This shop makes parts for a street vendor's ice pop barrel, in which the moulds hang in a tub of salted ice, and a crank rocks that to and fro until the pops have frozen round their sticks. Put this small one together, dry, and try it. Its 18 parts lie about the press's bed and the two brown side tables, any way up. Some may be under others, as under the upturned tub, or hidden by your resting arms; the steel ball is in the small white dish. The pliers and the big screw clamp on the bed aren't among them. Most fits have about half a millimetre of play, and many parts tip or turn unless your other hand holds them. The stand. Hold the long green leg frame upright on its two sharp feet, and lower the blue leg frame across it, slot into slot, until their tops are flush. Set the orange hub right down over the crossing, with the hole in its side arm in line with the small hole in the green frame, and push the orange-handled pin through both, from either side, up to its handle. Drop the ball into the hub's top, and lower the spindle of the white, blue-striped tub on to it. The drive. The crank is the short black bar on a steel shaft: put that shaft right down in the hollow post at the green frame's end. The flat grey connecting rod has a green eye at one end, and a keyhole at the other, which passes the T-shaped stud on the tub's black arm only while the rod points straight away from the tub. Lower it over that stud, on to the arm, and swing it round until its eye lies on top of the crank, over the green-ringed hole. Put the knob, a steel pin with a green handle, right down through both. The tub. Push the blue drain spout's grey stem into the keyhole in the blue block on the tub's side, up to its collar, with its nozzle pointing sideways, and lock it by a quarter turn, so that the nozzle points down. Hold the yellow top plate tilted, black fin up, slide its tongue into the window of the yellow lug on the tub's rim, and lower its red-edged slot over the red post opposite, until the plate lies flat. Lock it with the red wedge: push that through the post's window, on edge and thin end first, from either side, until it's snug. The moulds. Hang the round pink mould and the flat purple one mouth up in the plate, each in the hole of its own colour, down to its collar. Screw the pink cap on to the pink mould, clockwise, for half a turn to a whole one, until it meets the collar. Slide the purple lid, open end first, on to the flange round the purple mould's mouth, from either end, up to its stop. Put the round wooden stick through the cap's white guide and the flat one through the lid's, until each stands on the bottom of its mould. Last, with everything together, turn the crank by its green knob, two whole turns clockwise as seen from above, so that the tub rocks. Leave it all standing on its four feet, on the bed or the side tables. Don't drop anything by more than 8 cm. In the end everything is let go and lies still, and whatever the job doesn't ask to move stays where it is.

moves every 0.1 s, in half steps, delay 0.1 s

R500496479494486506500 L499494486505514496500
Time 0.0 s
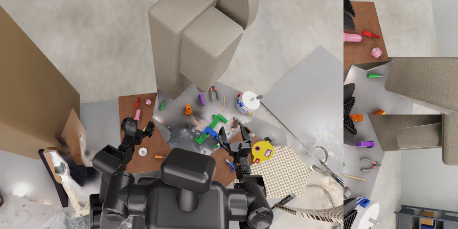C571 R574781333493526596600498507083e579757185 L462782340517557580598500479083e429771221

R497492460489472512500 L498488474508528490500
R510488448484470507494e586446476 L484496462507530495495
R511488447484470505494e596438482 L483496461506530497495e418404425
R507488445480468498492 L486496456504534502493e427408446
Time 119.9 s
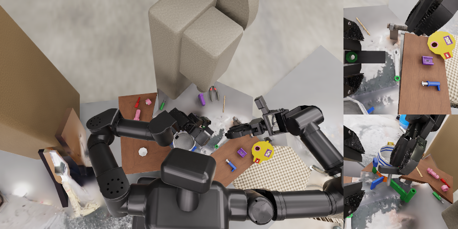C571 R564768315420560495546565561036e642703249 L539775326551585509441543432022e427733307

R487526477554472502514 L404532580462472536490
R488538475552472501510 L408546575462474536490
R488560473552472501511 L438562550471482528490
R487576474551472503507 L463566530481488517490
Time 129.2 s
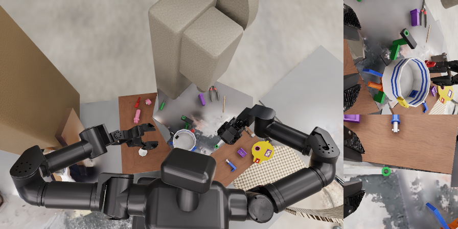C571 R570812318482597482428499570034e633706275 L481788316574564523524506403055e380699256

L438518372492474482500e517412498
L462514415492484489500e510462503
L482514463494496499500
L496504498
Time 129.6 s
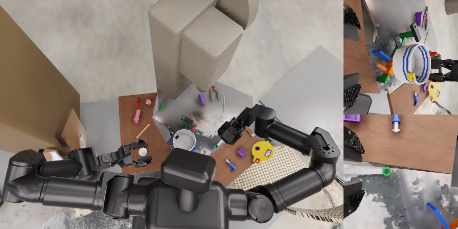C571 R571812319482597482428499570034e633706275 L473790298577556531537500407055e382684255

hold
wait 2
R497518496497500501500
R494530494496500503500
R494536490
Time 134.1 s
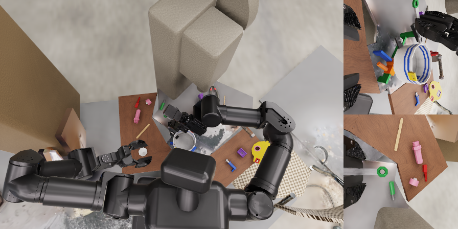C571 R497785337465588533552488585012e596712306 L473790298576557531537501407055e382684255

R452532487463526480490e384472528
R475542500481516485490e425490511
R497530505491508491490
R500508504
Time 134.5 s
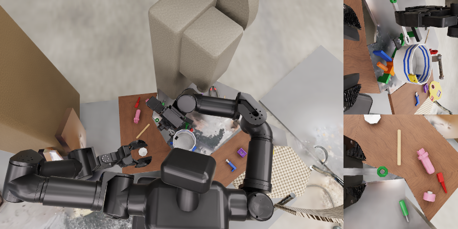C571 R487791333480597515564501577012e574709312 L473790298576557531537501407055e382684255

R502500505
hold
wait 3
R497498501502498501490
R496498498503496504490
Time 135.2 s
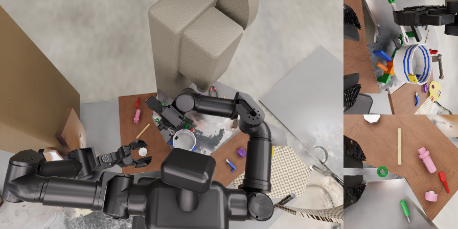C571 R487792333481597515564501577012e573709312 L473790298576557531537501407055e382684255

R496500495
R497502496501496503490
R497508496
R499510497
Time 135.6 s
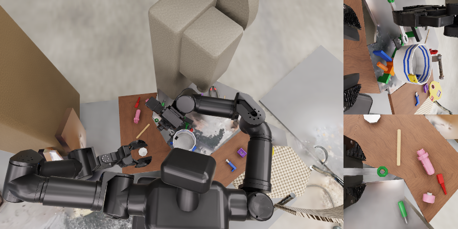C571 R487792333479597516562501579012e573709312 L473790298576557531537501407055e382684255

R499512497
R499512497
R501512498
R501510498
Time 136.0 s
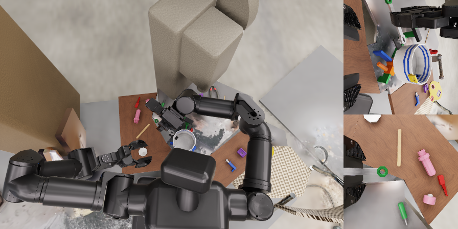C571 R487794333479596516561501579012e573710312 L473790298576557531537501407055e382684255

R501512498
R501516498
R502516496
R500500500
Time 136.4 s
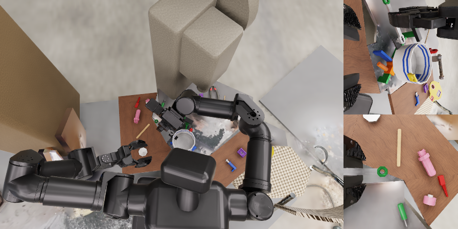C571 R487795333478596516561501579012e573711312 L473790298576557531537501407055e382684255

R500500500
hold
hold
hold
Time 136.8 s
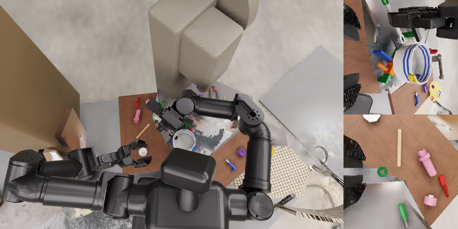C571 R487795333478596515562501579012e573711312 L473790298576557531537501407055e382684255

hold
R500496500
R500492500
R500492500
R499494502
R499496502
hold
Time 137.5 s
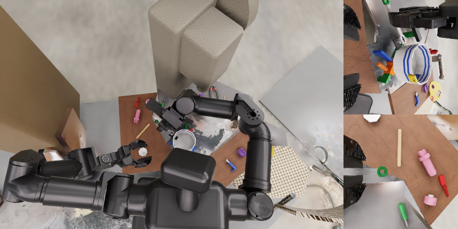C571 R487795333479596515562501579012e573711312 L473790298576557531537501407055e382684255

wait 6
R498500495504496502490
R496498491504494505490
R494500485503492504490
R494502485503492504490
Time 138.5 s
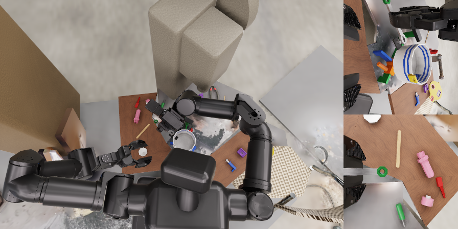C571 R486794332477596517559500581012e574711312 L473790298576557531537501407055e382684255

R493502487503494504490
R495502488501496503490
R497502494
R500502496
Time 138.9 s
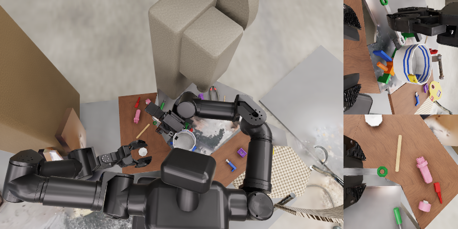C571 R485794331475595518556499583012e575712312 L473790298576557531537501407055e382684255

R501504498
R501506498
R501508498
R501510498
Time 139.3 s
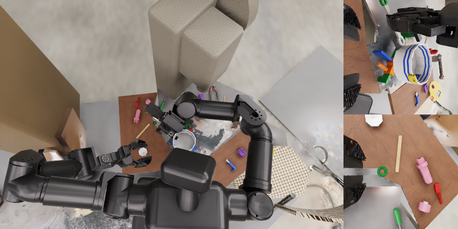C571 R485794330474595518556499583012e575712312 L473790298576557531537501407055e382684255

R501514498
R501516498
R501516498
R501514498
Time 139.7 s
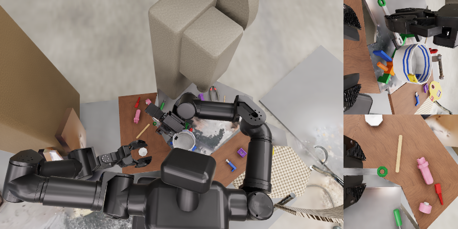C571 R485796330474595518556500583012e575713312 L473790298576557531537501407055e382684255

R501508498
R501506498
R501504498
R501504498
R501504498
R501504498
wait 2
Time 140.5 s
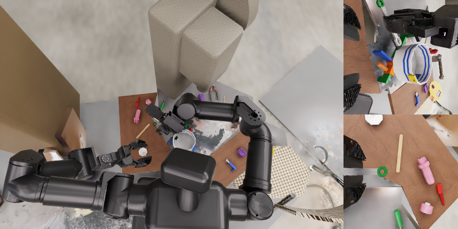C571 R485797330474595518556500583012e575714312 L473790298576557531537501407055e382684255

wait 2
R507498508502518501490
R515494515502536501490
R520498518502542501490
R519500515502542501490
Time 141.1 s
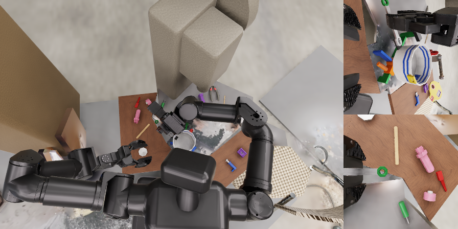C571 R487797333477595523569499572012e578716311 L473790298576557531537501407055e382684255

R520500513500542500490
R520500513500542500490
R521498512500542500490
R523498508499542502490e514502496
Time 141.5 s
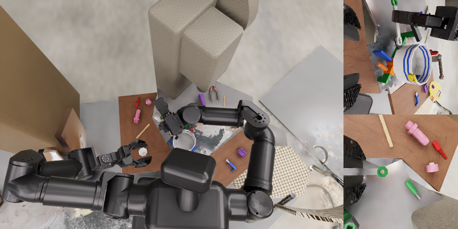C571 R492797336486594530588498547012e582720310 L473790298576557531537501407055e382684255

R523498508499542502490e510494499
R528498511501542498490
R527498505501542498490
R525500500500542500490e499494502
